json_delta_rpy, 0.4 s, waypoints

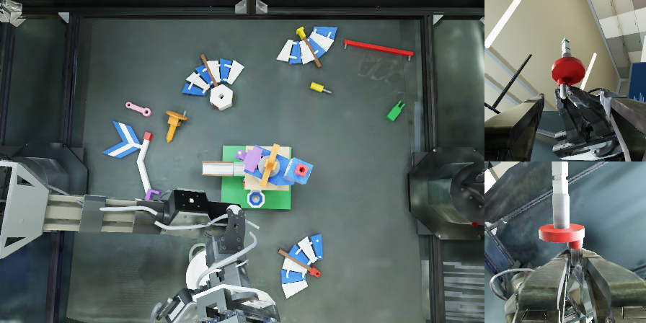R -243 -47 394, -19 97 15, 45 -5 89, 7. L -222 -25 363, -82 -21 54, -40 -45 -79, 55. Camera 2 -4 694, 9 2 -100, 1 -100 -2

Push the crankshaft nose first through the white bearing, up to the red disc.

{"right": {"position": {"x": 0.2, "y": 0.1, "z": -0.2}, "rotation": {"roll": -0.1, "pitch": 0.0, "yaw": -0.1}, "grip": 0.00}, "left": {"position": {"x": -7.3, "y": -0.7, "z": 6.5}, "rotation": {"roll": -0.9, "pitch": 0.6, "yaw": 0.5}, "grip": 0.92}}
